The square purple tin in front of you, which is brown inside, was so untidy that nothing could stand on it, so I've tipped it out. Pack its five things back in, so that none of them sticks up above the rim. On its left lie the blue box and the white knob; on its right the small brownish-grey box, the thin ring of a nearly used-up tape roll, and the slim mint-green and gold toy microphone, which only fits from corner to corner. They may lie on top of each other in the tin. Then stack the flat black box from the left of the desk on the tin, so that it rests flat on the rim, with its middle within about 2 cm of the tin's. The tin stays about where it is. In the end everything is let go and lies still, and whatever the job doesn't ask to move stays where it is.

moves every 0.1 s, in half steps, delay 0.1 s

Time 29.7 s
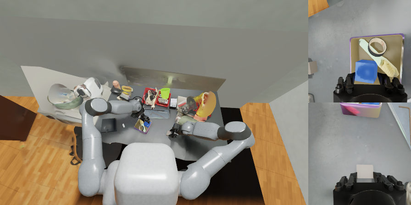C563 R543813333467594511530500595041e615668295 L492807356529594485416533544056e422670329

R500502502500500500460
R502502502500500500460
hold
hold
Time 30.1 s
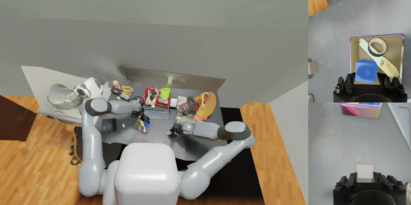C563 R543813333466594510530500595041e615668295 L492807356529594485416533544056e422670329

L500494498
L500488500
R502470500 L510488495
R502440500 L518492493
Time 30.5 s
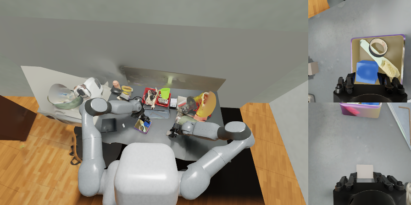C563 R543812333467594510530500595041e615667294 L492806355529594485416533543056e422670329

R494442504 L517496491e496508500
R479446509502502504490 L508484496e486500497
R464444506498504506490 L500474498
R456442509498504508490e496472494 L498470500
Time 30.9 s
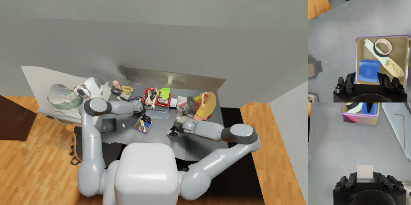C563 R541802333466594510531501595041e617663290 L495804354529595485416533544056e421669328

R443464515499504510490e485484517 L486468503502494502478
R431486516497506512490 L472466498500488504478
R425496517497506514490 L468464498500488506485
R454498509498502508490 L478480499500492504500
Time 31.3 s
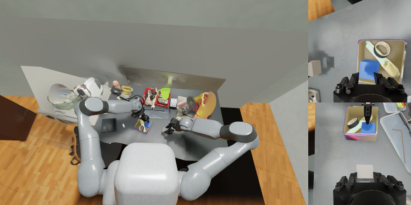C563 R530796336459591510536506593041e614661293 L492798354528595486413531539036e418664327

R452498509498504508490 L470494498500488504500e475492491
R437496514497508512490 L450504495500480508500
R427496514495506512490 L444504495501476510500
R427498514495506512490 L440504494501476510500
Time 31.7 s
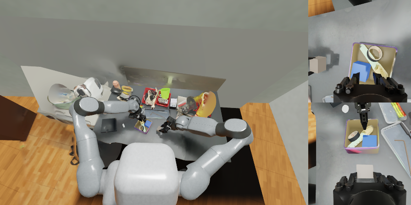C563 R517796339453588510540512591041e611665299 L483797353524597491407526527034e413661325

R423498517497506514490 L434506494501472510500
R440500510497504510490 L445504493498478508500e465498486
R442498510497504510490 L443504491499478510500e463502486
R435496514497508512490 L436504494501472510500
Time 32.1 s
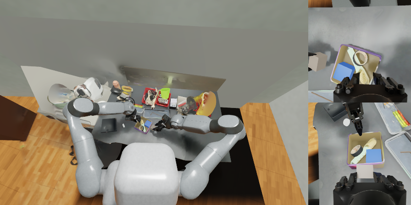C563 R505796342446584510543518588041e606668305 L471798353518598495402519509034e407660322

R454498509498504506490 L457504493500482506500
R458498505498502506490 L460502496500484506500
R451496511497504510490 L450502497501478510500
R435496514497506512490 L432506494501472512500
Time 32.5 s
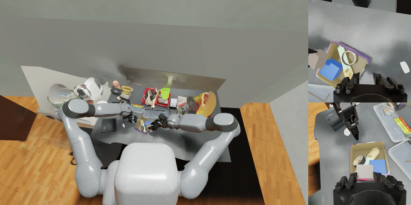C563 R496796344442581510546521586041e602671309 L463799352514599497401514496034e403659320

R431498514497508512490 L431506492501470512500e457510481
R444498507497504510490 L443504493498478508500e461512482
R454498505498502508490 L461504492498482504500
R458496509498504506490 L462504494500482506500
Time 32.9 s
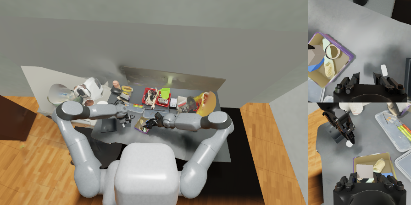C563 R484795346437576512548527583041e598676313 L450800351507600499403506476034e396660317

R462496504498504506490 L464504496500486506500
R468496506498502506490 L472502498500488506500
R474498504 L474500498500490504500
R476496505500502504490 L478500497500492502500e481506491
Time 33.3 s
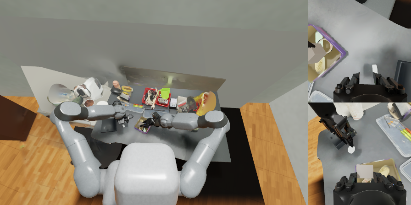C563 R479795348435575512549530582041e595679315 L444801350503600500405503468034e394660316

R478496503 L480500499500492502500e483508491
R484498501498502504490 L488502499500494502500
R484496503 L490502499
R486496503e490496507 L490502497500496502500
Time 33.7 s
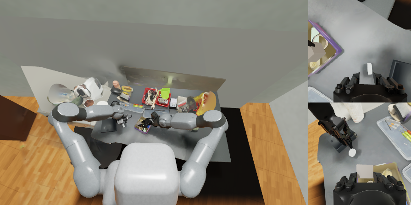C563 R476795348433573513550531581041e594680316 L441801350501600500407501464034e392661315

R486494501 L488502497500494502500
R488496503500500502490 L488502497498494502500
R492498502 L490500497
R494498500 L492500500
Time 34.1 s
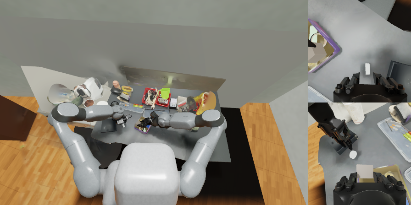C563 R474795349433573513550532581041e592680317 L440801350500600500408500461034e392661314

R494496498 L494500500
R496496500 L496500500
R496496500 L496500500
R496496500 L496500500
L496500500
hold
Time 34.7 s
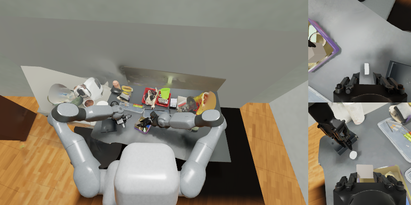C563 R474795349432573513550532581041e592680317 L439801350500600500408500461034e392661314

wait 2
R506514502502494502490 L498524500
R510530503504488502490 L498548500500498500500
R516552505502494498490 L498556496
R508556502 L500546498
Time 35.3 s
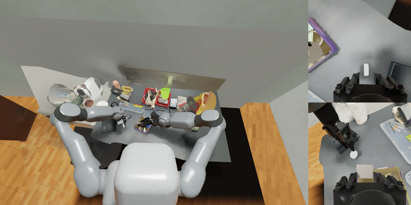C563 R474798350431571511545531584041e591682318 L439807350500600500408500460034e392665316

R502546494 L502532500e498530504
R500536494 L502524500e496526502
R504532494496498492490 L504512500502500498466
R500520498495496488490 L504504502502500500466
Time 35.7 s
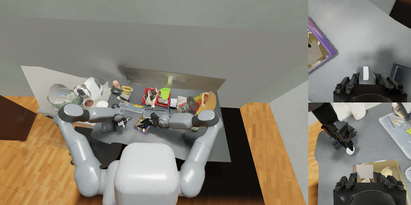C563 R474805349431572510545531584041e588685319 L438813350500600500408500460028e393670317

R496510500489490479490 L504502498500500500478
R494506504484488471490 L506502498500500500489
R487500515486488473490 L506502498500500498489
R485500511486486473490 L506500498500500498489
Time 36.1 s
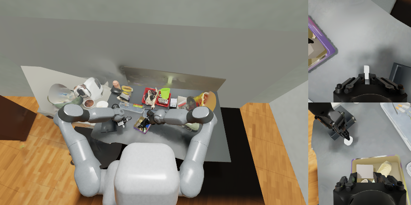C563 R474808348446584496545533583041e578682324 L438813350500600501409500460011e392669317

R489506509491490481490 L504476498
R489506509498496492490 L502456498
R498510500e472488508 L502460504
R502510498e478486505 L502468502
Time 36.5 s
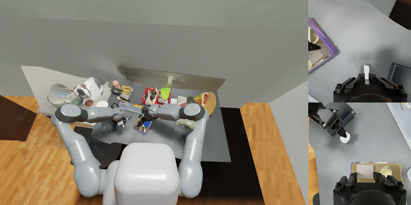C563 R472808349453588491544533583041e569679327 L438808350500600500409500460011e391667315

R506508502 L500470498
R506504502 L500470502
R506504502 L500474502
R504504502 L500480502
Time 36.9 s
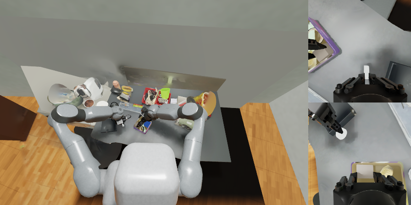C563 R472809349454588490544532584041e566678328 L439802349500600500408500460011e390663313

R504504500 L500484502e487500491
R504504500 L500486500e488502493
R502504500 L502488500
Re490494503 L502488500
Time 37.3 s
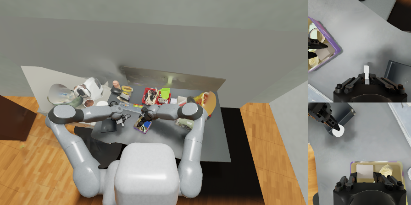C563 R472810349454588490544532584041e566678328 L438800349500600500409500460011e388663312

Re490494503 L500486502
L500488502
L500494502
hold
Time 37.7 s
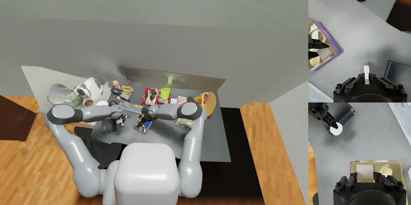C563 R472810349454588490544532584041e565677328 L439798349500600500408500460011e388662312

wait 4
R500502500500500500514
R500500500500500500508
R500500500500500500506
hold
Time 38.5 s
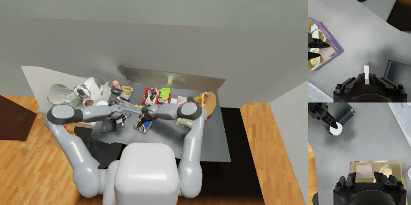C563 R472810350454588490545532584048e565677328 L439798350500600500409500460011e388661311

hold
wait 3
R500486498
R500472498
R502456502
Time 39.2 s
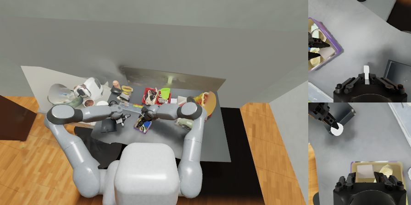C563 R472808349454588490544532584048e566675328 L439798350500600500409500460011e388661311

R500446504
R510444503506496504500
R524444501510492507500e535448482
R540466500513488511500e547462479 L529498508500504500490
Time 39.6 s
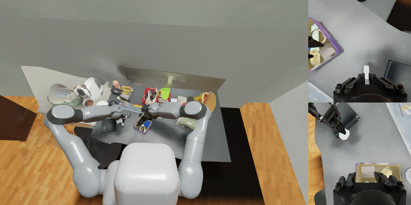C563 R473799349453588491542531585048e569669326 L439798350500600500409500460011e388662312

R554490501517486511500 L559498514500506498490
R552504495513490509500 L565500516502508498490
R550502493513490509500 L559502516502506498490
R550500497515488511500 L565502518500506498490e530526524
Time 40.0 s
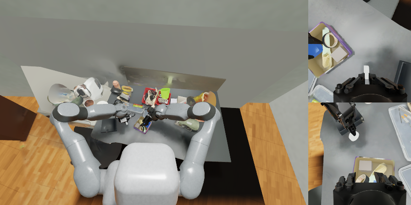C563 R481796349446584496530524592048e578665322 L449797352502600501407502463011e393662316

R538502496508494508500 L545502513e517524515
R538502496508494508500 L547502513502504498490
R542498495515488513500 L559502516502506498490
R556504497517488513500 L575500517502508496490
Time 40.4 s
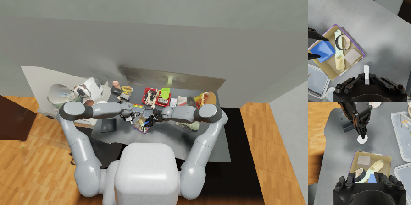C563 R490796348439579500519515597048e587665318 L462797355503600501406504467011e399666320

R540504498508494506500 L543502511
R536502496506494506500 L541502512500504498490e521522513
R534498498513490509500 L549504513e527526516
R542504497511494509500 L557502515500506498490
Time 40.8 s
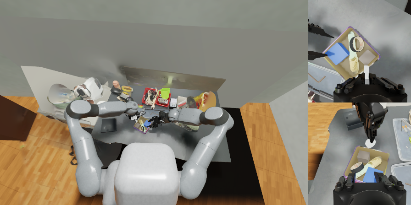C563 R496796348435576501512509599048e593666315 L470797358505600501405505470011e405668323

R530504496506496508500 L541502512
R524504497506496504500 L531502510502502500490
R520504499506496504500 L526502506502502498490
R516502501 L524502505e508518506
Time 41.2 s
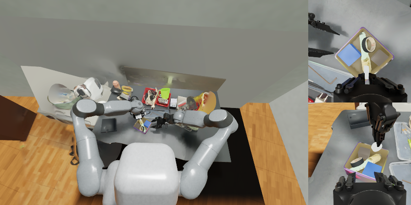C563 R501796347431572503507503600048e598667312 L478797360506600502404506473011e410670325

R514502501502500502500 L520502505500502500490e506520504
R512502501 L518504503
R510502499502498502500 L514504503
R508502500 L512504503
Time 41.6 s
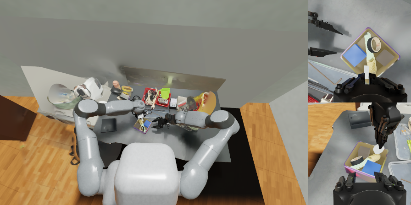C563 R503796347430571503506501600048e600668310 L482796361506600502404506473011e412673326

R510502501 L512502501500502498490
R510502501502500502500 L512502501
R508502502 L510502503
R508504502 L508504502e500516502
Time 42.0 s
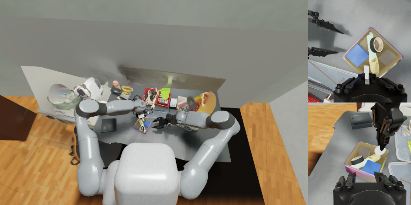C563 R504796347429570503505500600048e600668310 L484796362507600502404507474011e413673327

R504502502 L506504500e498516500
L502504498
hold
hold
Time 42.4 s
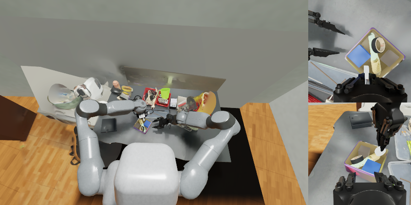C563 R505797347429570503505500600048e601668310 L485797361507600502404507475011e413675327

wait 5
L500518500500506498490
L498536500502512496490
L496548496500508498490
L496550496
L500544498e502544500
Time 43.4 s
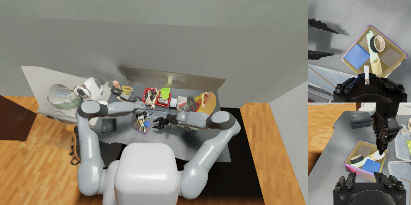C563 R505797347429570503505500600048e601668310 L484804362509600502403509479011e412679327

L502538498e498542498
L504526496
L502518500
L504508500500502500514
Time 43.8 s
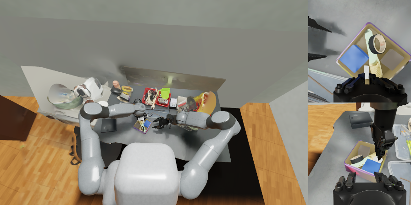C563 R505797347429570503505500600048e601668310 L484811362508600502403509479011e413685327

L504504498500502500506
L504500498
hold
hold
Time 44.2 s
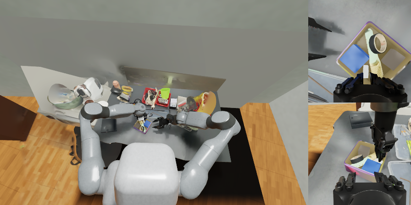C563 R505797347429570503505500600048e601668310 L484811362508600502402509480017e413686327

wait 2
L502486500
L502472500
L500446502e476484493
L498428502e467478490
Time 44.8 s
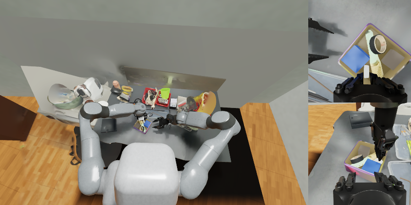C563 R505797347429570503505500600048e601668310 L484808361508600502402508480017e412684327

L474446498498488494540
L445472493494478492540
L449492493494482496540
L454498495496482494529
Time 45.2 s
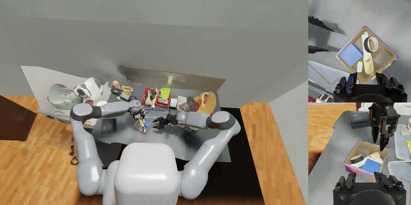C563 R505797347429570503505500600048e601668310 L478799361511599500405510471053e402681323

L441502490494476492517
L438504494494476494507e440520464
L443506489492478494500e444524463
L439508488492476492500
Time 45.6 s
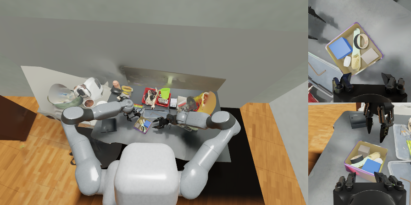C563 R505797347429570503505500600048e601668310 L466800359515599498411513456075e391683317

L442506494494478494500
L443506491494478492500
L437506490492474492500
L439506492492476494500
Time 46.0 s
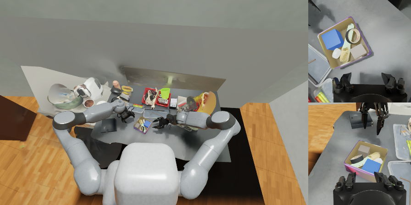C563 R505797347429570503505500600048e601668310 L454801357521598495420514441075e381685309

L442506494494478494500e457520455
L433508490494474492500e453524447
L437508492494476492500
L442506494494478492500
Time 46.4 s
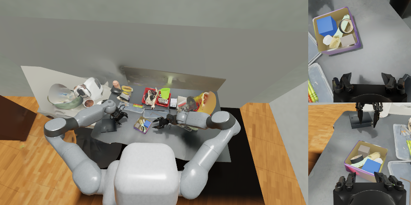C563 R505797347429570503505500600048e601668310 L441802355527596494432514428075e372688299

L436504496492474492500
L438506496494476494500
L438506496494478494500
L435506492492474492500
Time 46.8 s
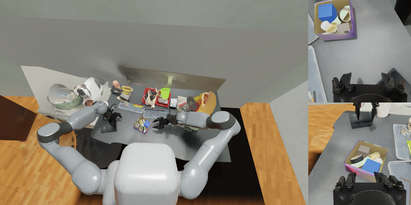C563 R505797347429570503505500600048e601668310 L430803354533594494446514417075e367688292

L436506496494476496500e477516459
L436506494494478494500e479518459
L434506494494474492500
L442506496494480496500
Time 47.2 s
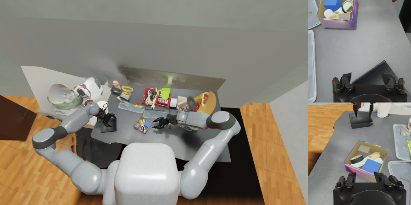C563 R505797347429570503505500600048e601668310 L418804352538592495461511409075e363690284

L450506495494482496500
L446504495494478494500
L433508492494476494500
L440506494494480494500
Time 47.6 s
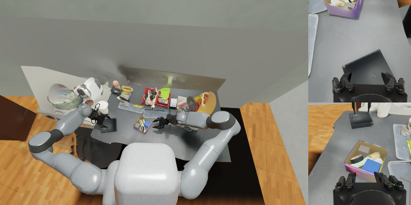C563 R505797347429570503505500600048e601668310 L407806351543590497475508403075e360691279

L438506494494478494500
L436506494494476496500e490514475
L447506493494482498500e493514478
L462504496496486496500
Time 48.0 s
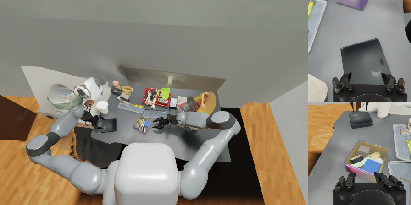C563 R505797347429570503505500600048e601668310 L396807349546589499490504401075e359692275

L466502498498486496500
L464502494496488498500
L470502496496490498500
L478502499498492498500
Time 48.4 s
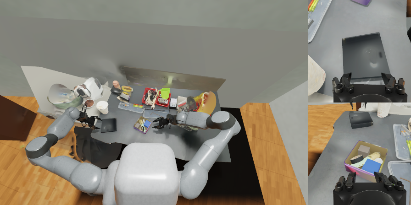C563 R505797347429570503505500600048e601668310 L390807349548588501499502400075e358693274

L480502497498494498500
L484500497
L484500499500496500500
L488500499500494498500
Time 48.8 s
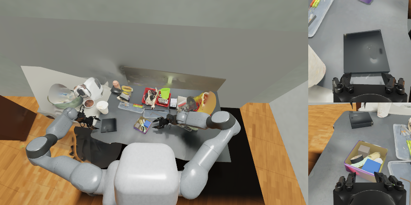C563 R505797347429570503505500600048e601668310 L387808348549587502502501400075e358693273

L486500499498494498500
L484500499
L490500501
hold
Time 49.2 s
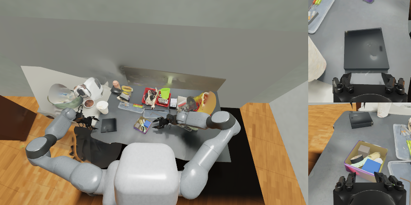C563 R505797347429570503505500600048e601668310 L384808348550587502505500400075e358693273

hold
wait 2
L506522500
L510548499
L518544497
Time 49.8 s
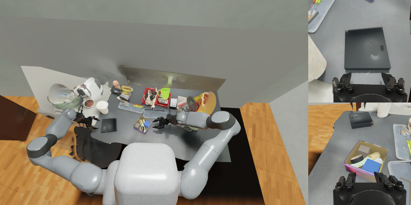C563 R505797347429570503505500600048e601668310 L385811349550587503505500400075e358694274

L520530495
L540512500
L558506496
L558500496
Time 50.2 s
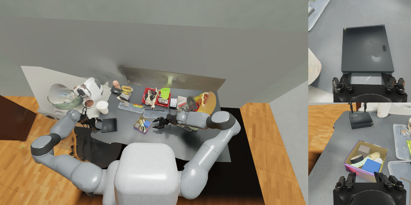C563 R505797347429570503505500600048e601668310 L391816348549587503506500400075e360697276

L544498499e498506492
L534498500e498508492
L530498498
L524500499
